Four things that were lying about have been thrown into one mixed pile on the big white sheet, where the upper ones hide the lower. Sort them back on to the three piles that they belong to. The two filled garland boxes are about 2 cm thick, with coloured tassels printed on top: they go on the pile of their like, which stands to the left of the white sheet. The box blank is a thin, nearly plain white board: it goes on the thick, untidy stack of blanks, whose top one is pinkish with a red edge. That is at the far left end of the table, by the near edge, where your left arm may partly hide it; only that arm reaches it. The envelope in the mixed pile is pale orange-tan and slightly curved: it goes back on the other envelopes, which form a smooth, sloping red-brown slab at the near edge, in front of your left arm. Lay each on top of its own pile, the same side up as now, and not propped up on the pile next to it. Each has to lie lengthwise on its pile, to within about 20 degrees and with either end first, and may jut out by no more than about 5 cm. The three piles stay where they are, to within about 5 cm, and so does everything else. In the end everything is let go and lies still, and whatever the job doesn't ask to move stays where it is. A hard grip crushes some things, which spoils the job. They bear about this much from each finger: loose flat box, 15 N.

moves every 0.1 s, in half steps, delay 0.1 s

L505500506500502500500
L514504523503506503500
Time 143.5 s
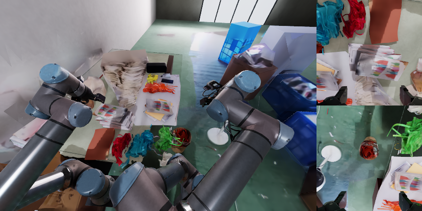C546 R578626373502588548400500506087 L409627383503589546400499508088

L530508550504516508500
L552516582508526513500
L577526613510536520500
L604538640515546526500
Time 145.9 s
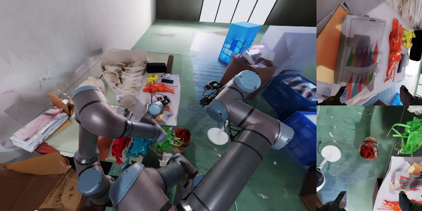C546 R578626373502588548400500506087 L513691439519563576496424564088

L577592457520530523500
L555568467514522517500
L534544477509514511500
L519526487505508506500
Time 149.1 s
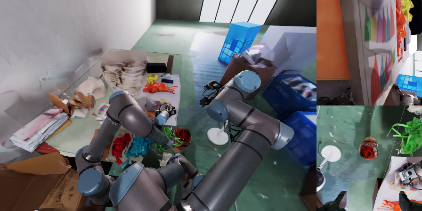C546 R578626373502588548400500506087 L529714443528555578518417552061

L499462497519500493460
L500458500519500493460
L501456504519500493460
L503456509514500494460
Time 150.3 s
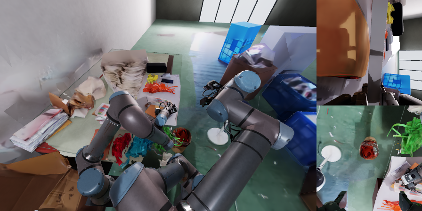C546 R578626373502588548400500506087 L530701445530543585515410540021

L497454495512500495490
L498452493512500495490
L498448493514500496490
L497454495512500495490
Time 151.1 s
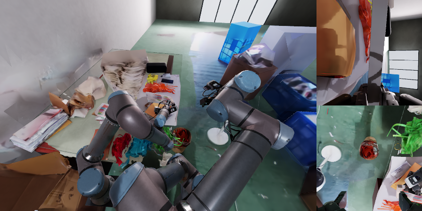C546 R578626373502588548400500506087 L529691444531533589511406531021

L498454493514500494490
L498452493514500494490
L496450492514500494490
L497456495512500495490
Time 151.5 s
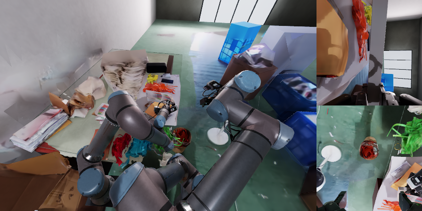C546 R578626373502588548400500506087 L529686443532528591510404526021

L498454493512500495490
L498452493512500495490
L496450492514500494490
L498454493512500495490
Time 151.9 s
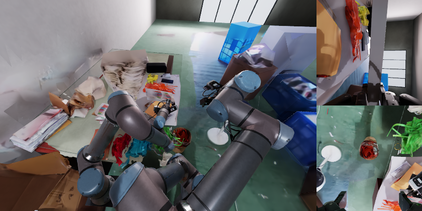C546 R578626373502588548400500506087 L529681442533523592508403521021

L497466495509500497490
L499476497505500497490
L498484499
L500490500
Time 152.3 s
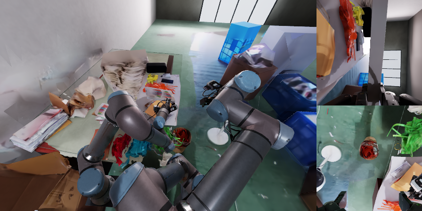C546 R578626373502588548400500506087 L529677442533518593507402517021

L500492500
L500494500
L500494500
hold
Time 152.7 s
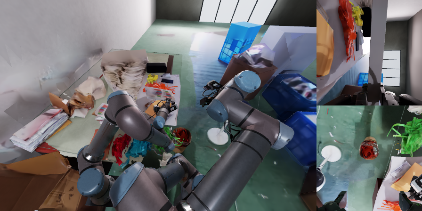C546 R578626373502588548400500506087 L529676442533518593506402517021

hold
hold
hold
hold
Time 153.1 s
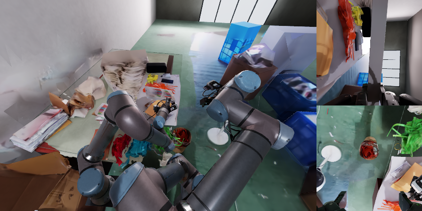C546 R578626373502588548400500506087 L529676442533518593506402517021

hold
L491504503
L464508514
L424516528497502501490
L371524543496502501490
L320530552493504502490
L272534549491506501490
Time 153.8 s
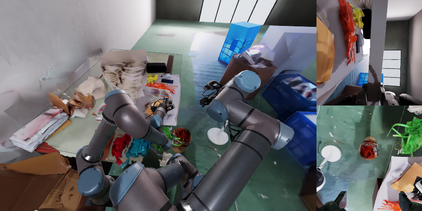C546 R578626373502588548400500506087 L521677445534519592506402518021

L230538536489508501490
L281528521492506499490
L263528498492508499490
L249524472490508497490
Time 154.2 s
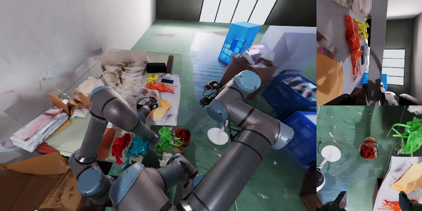C546 R578626373502588548400500506087 L493681450536523591507403521021

L297518471492506498490
L276516445492506498490
L271514416493508496490
L257510387494508494490
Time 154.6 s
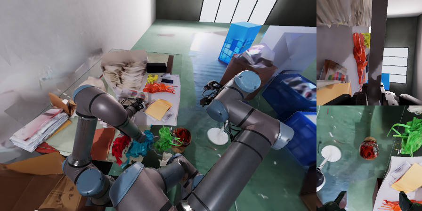C546 R578626373502588548400500506087 L467684447539526589507403525021

L309506401495506494490
L319500382495506494490
L336494370496506492490
L348490359496506492490
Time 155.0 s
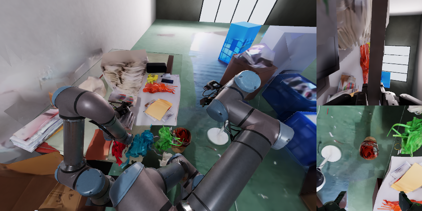C546 R578626373502588548400500506087 L441685434542527587506404527021

L365488358498506493490
L392488371500506494490
L423488400499504496490
L452492432
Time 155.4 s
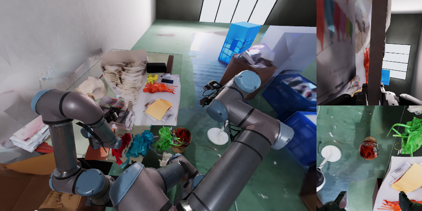C546 R578626373502588548400500506087 L425684418545527585503404528021

L473494460
L486496479
L493498489
L495498494
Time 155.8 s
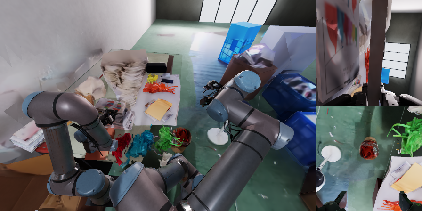C546 R578626373502588548400500506087 L420683412546526585503404528021

L497500497
hold
hold
hold
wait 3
